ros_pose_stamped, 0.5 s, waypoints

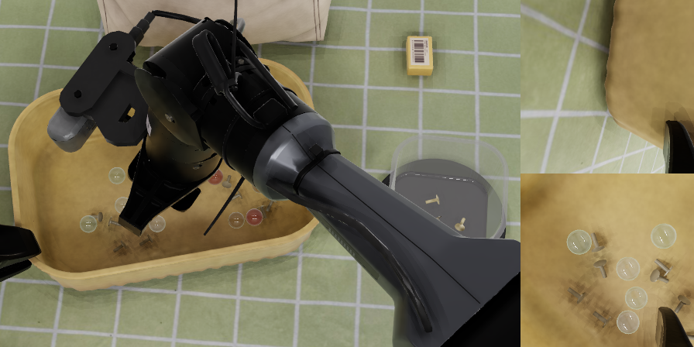R 376 76 33, 10 18 -98, 87 -48 0, 23. L 299 186 65, 40 -71 -58, 28 -50 82, 13. Camera 14 -15 865, 40 2 -91, 4 -100 -1
right_pose: {position: {x: 0.3762, y: 0.0758, z: 0.0331}, orientation: {x: -0.857, y: -0.505, z: -0.087, w: 0.054}}
right_gripper: {position: 0.0228}
left_pose: {position: {x: 0.2991, y: 0.1861, z: 0.0651}, orientation: {x: 0.859, y: 0.224, z: 0.116, w: 0.446}}
left_gripper: {position: 0.0131}

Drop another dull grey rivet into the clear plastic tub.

right_pose: {position: {x: 0.3761, y: 0.0807, z: 0.0122}, orientation: {x: -0.854, y: -0.511, z: -0.088, w: 0.054}}
right_gripper: {position: 0.0184}
left_pose: {position: {x: 0.2993, y: 0.1860, z: 0.0649}, orientation: {x: 0.859, y: 0.224, z: 0.116, w: 0.446}}
left_gripper: {position: 0.0115}
